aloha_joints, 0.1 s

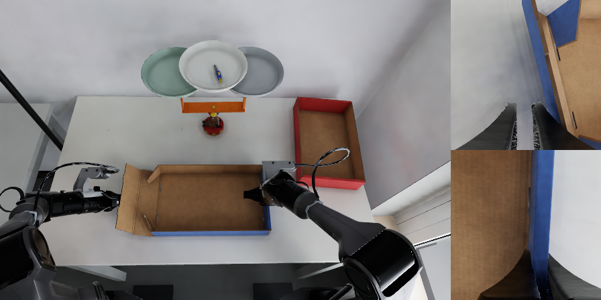R joints 31 99 -53 -10 40 38, 283 -145 36, 19 1 -98, 2 -100 -1, 9. L joints 29 92 -35 -63 57 82, 268 277 51, 34 -57 -74, -22 -82 53, 16. Camera -3 1 850, 48 -3 -87, 1 -100 3
[0.506, 1.608, -0.610, -1.095, 0.999, 1.435, 0.17, 0.543, 1.720, -0.921, -0.169, 0.702, 0.658, 0.09]

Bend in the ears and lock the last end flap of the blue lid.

[0.517, 1.618, -0.584, -1.148, 1.152, 1.512, 0.40, 0.541, 1.737, -0.919, -0.165, 0.703, 0.665, 0.00]
